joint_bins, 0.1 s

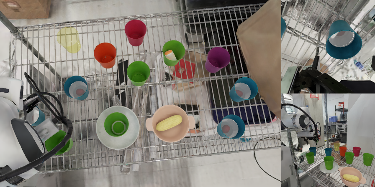R joints 16 48 10 -92 -9 157 -5, 697 326 122, 25 18 -95, -55 83 1, 89. Camera 531 -2 855, 25 -2 -97, -8 -100 0

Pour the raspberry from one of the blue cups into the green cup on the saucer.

128 128 128 128 128 128 128 254
